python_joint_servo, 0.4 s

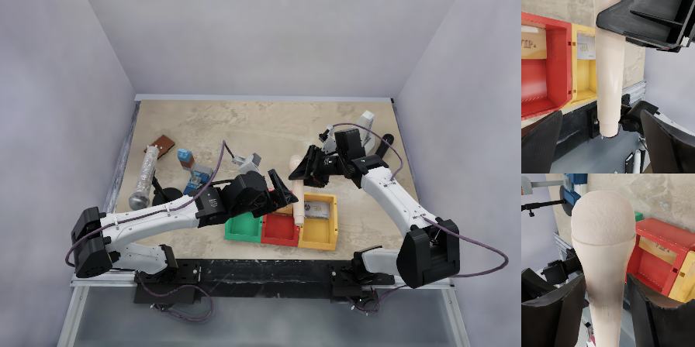R joints 16 74 54 -32 -38 39, 256 -99 189, 30 73 -62, -1 -65 -76, 44. L joints -66 73 57 -20 -11 -74, 161 -48 221, 50 -65 -58, 1 -66 75, 81. Camera -161 14 972, 48 0 -88, 1 -100 0
right.servo_j([0.272, 1.287, 0.945, -0.554, -0.660, 0.675])
right.gripper.move(0.044)
left.servo_j([-1.145, 1.267, 0.987, -0.348, -0.195, -1.294])
left.gripper.move(0.081)

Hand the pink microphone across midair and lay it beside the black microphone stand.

right.servo_j([0.273, 1.294, 0.950, -0.561, -0.659, 0.673])
right.gripper.move(0.041)
left.servo_j([-1.130, 1.353, 1.021, -0.299, -0.173, -1.273])
left.gripper.move(0.080)
